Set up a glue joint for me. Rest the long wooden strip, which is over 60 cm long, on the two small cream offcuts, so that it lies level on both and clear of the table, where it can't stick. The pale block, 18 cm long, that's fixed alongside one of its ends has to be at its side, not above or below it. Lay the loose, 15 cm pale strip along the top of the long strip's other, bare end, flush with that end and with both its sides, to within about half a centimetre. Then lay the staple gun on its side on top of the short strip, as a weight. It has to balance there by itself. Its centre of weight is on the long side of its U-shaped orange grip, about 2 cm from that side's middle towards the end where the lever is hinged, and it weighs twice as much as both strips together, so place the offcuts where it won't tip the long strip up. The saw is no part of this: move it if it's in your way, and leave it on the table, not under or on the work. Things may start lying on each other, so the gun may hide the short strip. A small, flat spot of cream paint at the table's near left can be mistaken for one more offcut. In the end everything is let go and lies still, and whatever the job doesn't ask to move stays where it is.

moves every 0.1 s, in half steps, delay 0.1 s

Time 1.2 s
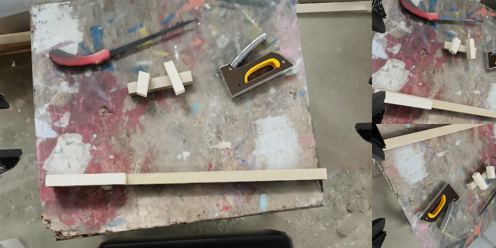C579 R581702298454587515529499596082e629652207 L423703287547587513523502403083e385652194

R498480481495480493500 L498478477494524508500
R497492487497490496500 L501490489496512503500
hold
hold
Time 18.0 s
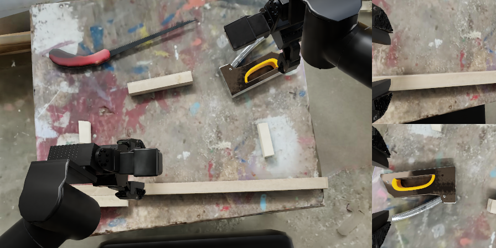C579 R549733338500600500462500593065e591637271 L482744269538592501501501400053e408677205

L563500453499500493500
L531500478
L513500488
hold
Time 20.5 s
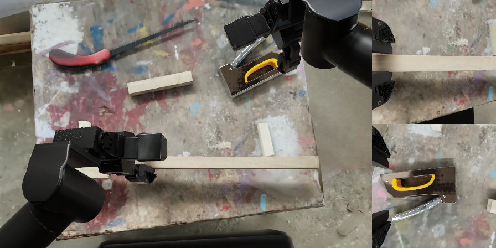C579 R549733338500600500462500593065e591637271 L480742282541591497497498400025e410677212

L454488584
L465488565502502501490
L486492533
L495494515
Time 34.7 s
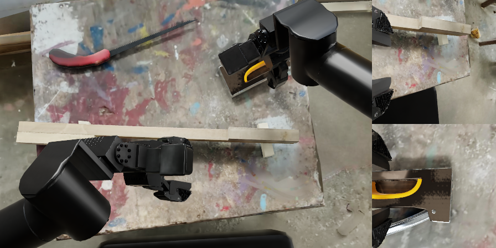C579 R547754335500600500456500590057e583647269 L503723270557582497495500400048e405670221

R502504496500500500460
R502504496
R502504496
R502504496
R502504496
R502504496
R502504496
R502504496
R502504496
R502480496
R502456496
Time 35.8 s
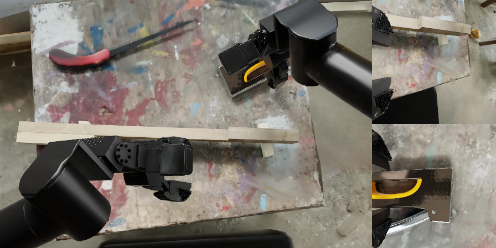C579 R547754334500600499456501590057e586645269 L503723270557582497495500400048e405670221

R499422493502504501490
R493400492503508504490
R487414485503508504490
R486434484503508504490
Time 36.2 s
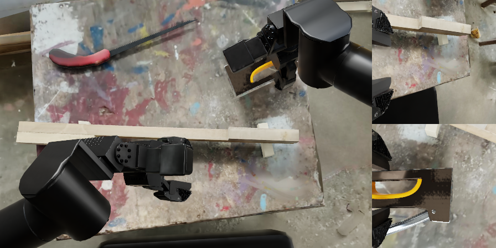C579 R549739329501600499461501592057e594640268 L503723270557582497495500400048e405670221

R489464490
R494480504
R496488509
R495488511
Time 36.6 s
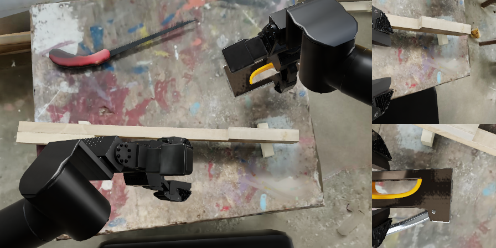C579 R548737328500600498462502593057e597638268 L503723270557582497495500400048e405670221

R496488512
R496488512
R496490507
R498494504
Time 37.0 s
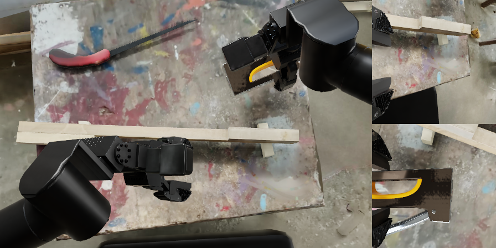C579 R547736329500600499462501593057e597638268 L503723270557582497495500400048e405670221

hold
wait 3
R501496476501506498490
R503494454501514498490
R498490423499520502490
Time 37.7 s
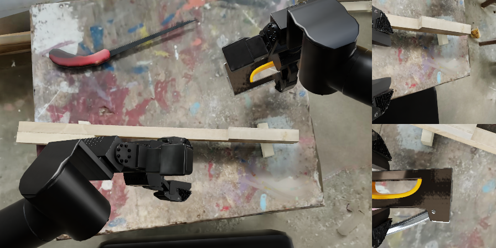C579 R549734325501600501468500595057e600638266 L503723270557582497495500400048e405670221

R497490403497526501490
R497488394497526501490
R495488394499524502490
R498486396499526502490
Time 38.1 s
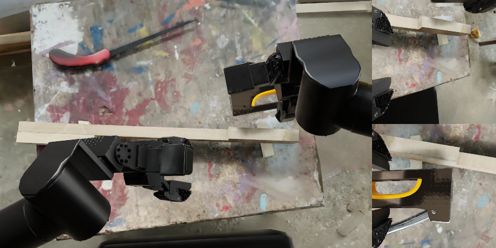C579 R550731306501600500488500599057e607639261 L503723270557582497495500400048e405670221

R497486398499526502490
R496490418499520502490
R495494435497514501490
R496498467500508500490
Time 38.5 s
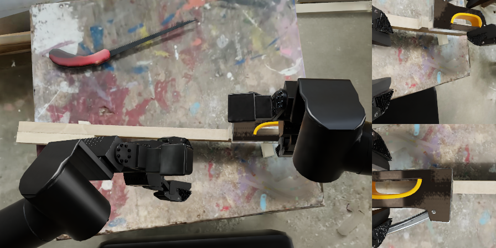C579 R550729290500600500504500600057e610643256 L503723270557582497495500400048e405670221

R496500487
R497502496
R497502496
R497502496
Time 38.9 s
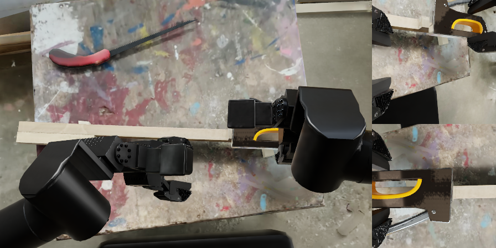C579 R549729289500600500505500600057e610645256 L503723270557582497495500400048e405670221

R497502496
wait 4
R500510500
R499520502
R500526500
R500526500498502499490
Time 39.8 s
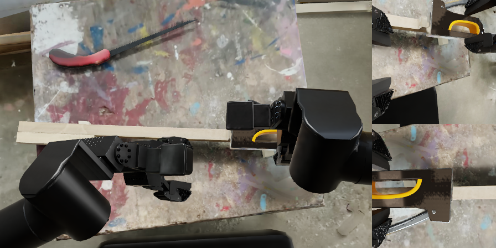C579 R549732289500600500505500600057e610646255 L503723270557582497495500400048e405670221

R501522498
R500516500
R502510501
R499506502
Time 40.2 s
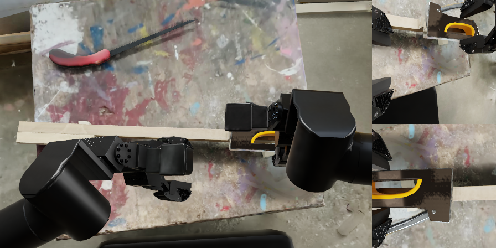C579 R549735288501600500506500600057e609648255 L503723270557582497495500400048e405670221

R499504502
hold
R500502500500500500514
R500502500500500500508
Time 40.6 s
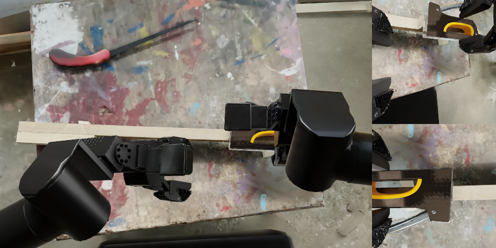C579 R549735289501600500506500600060e609648255 L503723270557582497495500400048e405670221

R500502500500500500506
R502504496
R502504496
hold
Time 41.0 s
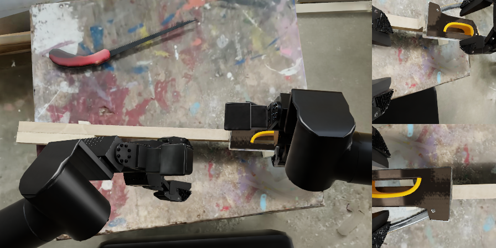C579 R549736289501600500506500600064e609647255 L503723270557582497495500400048e405670221

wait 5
R500472500
R500446500
R510420503502500510500
R521410497502500519500
R541414494506502532500
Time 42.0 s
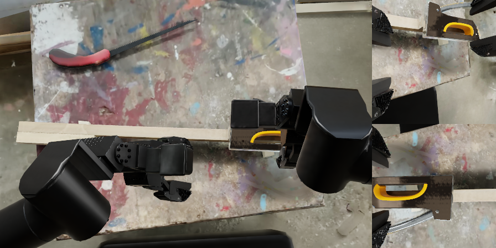C579 R552723287495600499506502600064e617641249 L503723270557582497495500400048e405670221

R549426487506500541500
R551448487504502533500
R535460497506502523500
R516480499503500513500
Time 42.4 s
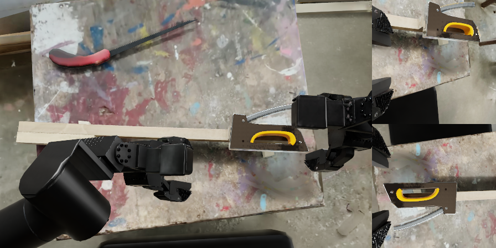C579 R560711284470595501506500600064e633631231 L503723270557582497495500400048e405670221

R510494503
hold
hold
hold
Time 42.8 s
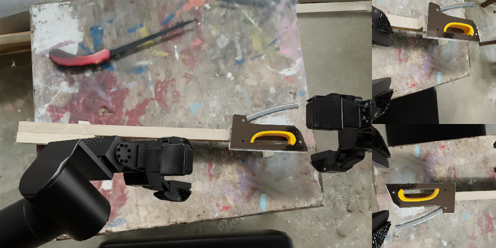C579 R561711284469595501506501600064e634628227 L503723270557582497495500400048e405670221

hold
hold
hold
hold
